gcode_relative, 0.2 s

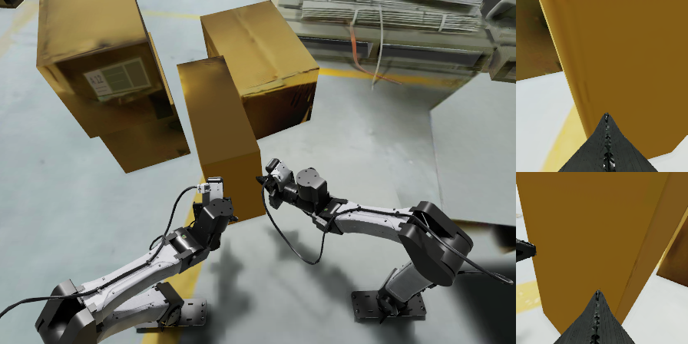R 323 41 197, 59 77 -24, 80 -61 2, 0. L 287 169 191, 92 0 -40, -1 -100 -2, 0. Camera -140 49 940, 55 0 -83, -4 -100 -2

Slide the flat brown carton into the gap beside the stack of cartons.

T1 G91 G1 X33.4 Y8.9 Z-1.7 A-0.1 B0.2 C-0.7 S0.2
T2 G91 G1 X34.5 Y10.8 Z1.7 A0.2 B-1.3 C0.0 S0.0
